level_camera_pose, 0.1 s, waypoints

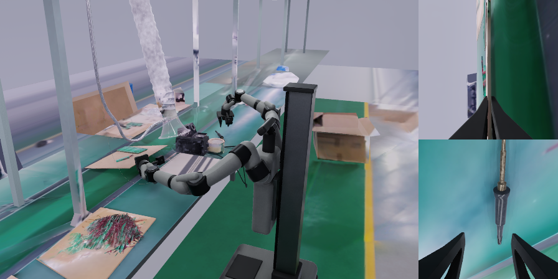R 98 736 2287, -5 96 27, -98 0 -21, 47. L -366 773 1780, -43 17 89, 19 98 -10, 3. Base. Camera 830, 0 34 94, 100 0 0
R524684822495596527402500479047 L408693695457517589519598490003 B500500500

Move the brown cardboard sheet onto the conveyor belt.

R525685822496596527402502479047 L409693695457517589518598491000
